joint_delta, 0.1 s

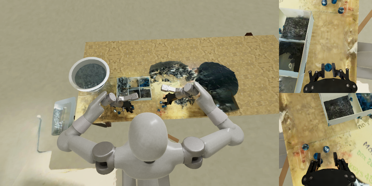R joints 54 64 -52 -106 28 44 65, 408 -164 48, 12 55 -82, 98 -21 0, 34. L joints -51 53 52 -114 -27 56 -57, 371 85 34, 11 -56 -82, -98 -18 0, 19. Camera -95 45 1158, 46 -2 -89, -5 -100 -1

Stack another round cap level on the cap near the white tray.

R500500500500500500500499 L475499531505480492515488
